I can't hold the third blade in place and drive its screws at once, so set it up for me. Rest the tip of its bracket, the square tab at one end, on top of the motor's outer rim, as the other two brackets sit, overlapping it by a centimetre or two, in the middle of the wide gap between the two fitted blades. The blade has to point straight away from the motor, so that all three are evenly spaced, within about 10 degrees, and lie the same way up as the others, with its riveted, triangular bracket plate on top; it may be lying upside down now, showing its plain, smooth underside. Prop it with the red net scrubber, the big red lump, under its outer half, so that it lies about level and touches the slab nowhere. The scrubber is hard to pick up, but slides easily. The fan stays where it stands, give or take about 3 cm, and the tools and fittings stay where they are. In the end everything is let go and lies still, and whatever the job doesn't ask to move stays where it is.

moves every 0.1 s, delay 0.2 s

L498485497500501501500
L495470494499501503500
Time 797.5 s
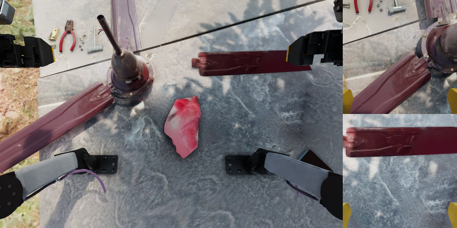C574 R588585312500588548600499502093 L413586313501588548600499499093

L492456488499503504500
L490456480501504507500
L493476477498503505500
L498494479496502503500
L500502485495501501500
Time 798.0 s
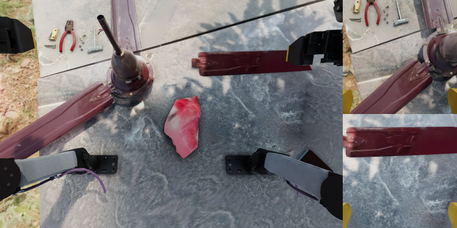C574 R588585312500588548600499502093 L410572314499585553600504497093

L499500489497500501500
L499499491
L499499491
L499499492
L499499492
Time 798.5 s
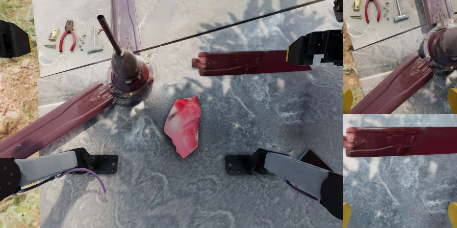C574 R588585312500588548600499502093 L410572311499586551600505495093

L499499492
L499498492
L499499492
L499499492
L499498492
L499498492
L499498492
L499498492
L499498492
L499498493
L499497494
L498497494
L499497494
L499497494
L499497495
L499497495
L499497495
L499497495
R488508495498501500460 L499497494
R477517491495502501460 L499497495
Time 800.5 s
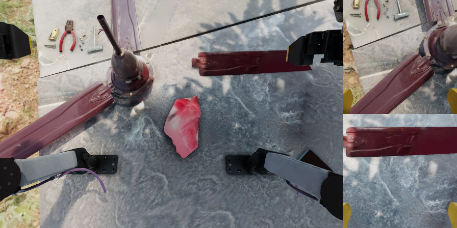C574 R588585312500588548600499502093 L410572311498587550600505495093

R467523487493503501468 L500497495
R467520484495506500488 L500498495
R469518483496508500493 L500498495
R472518484497509500500 L500499495
R472519485496510500500 L501499495
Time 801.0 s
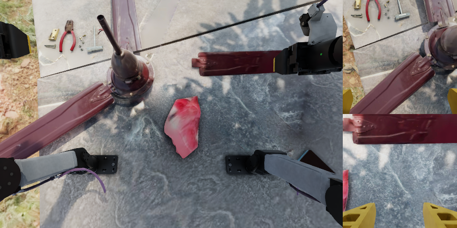C574 R577594308498592538600500505042 L410572311498586551600505495093

R472520486496510499500 L501499495
R471519486496510500500 L501499495
R472520486496511500500 L501499495
R472521487496511500500 L501499495
R472523487495511500500 L501499495
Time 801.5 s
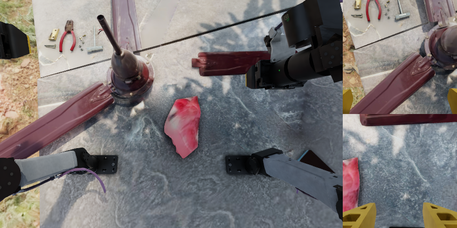C574 R562603302499596529600500501042 L410572311498586551600505495093

R471525488494510499500 L501499495
R471526488493510499500 L501500495
R470526488494509499500 L501501495
R470526487494509499500 L501501495
R470527486494508499500 L501501495
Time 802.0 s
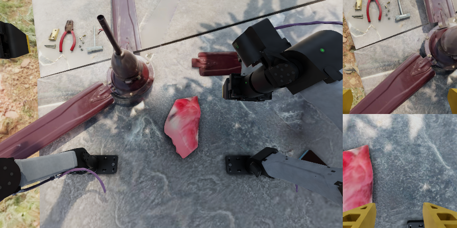C574 R550612296500598521600501496042 L410571311498586551600506495093

R470527486494508500500 L501501495
R470528486494507500500 L501501495
R469528485494506501500 L501501495
R468529485493506501500 L501501495
R468530484493505501500 L501501495
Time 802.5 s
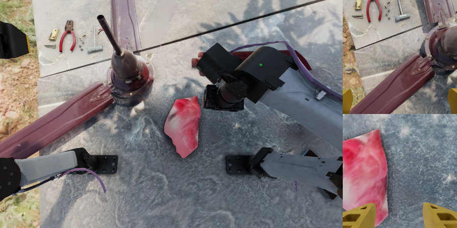C574 R537622291502599513600499491042 L410571311498586551600506495093

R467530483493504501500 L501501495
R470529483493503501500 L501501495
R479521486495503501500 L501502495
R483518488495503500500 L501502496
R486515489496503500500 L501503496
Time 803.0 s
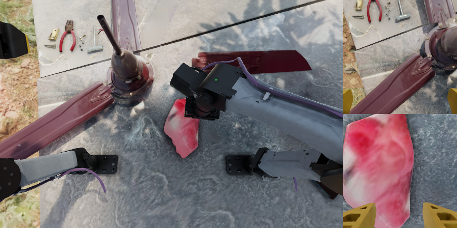C574 R523634286501600506599500489042 L410571310497586552600506495093

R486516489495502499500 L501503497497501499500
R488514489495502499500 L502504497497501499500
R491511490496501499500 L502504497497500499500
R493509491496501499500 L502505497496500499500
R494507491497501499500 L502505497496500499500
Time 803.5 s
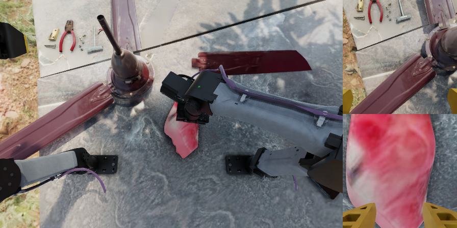C574 R517640284500600503599500487042 L410570310497585552600507495093

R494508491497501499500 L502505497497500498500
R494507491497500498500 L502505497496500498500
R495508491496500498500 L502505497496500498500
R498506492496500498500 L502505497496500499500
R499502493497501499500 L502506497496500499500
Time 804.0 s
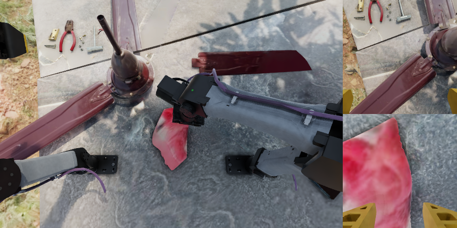C574 R514642283499600502599501486042 L409570310497585552600507495093

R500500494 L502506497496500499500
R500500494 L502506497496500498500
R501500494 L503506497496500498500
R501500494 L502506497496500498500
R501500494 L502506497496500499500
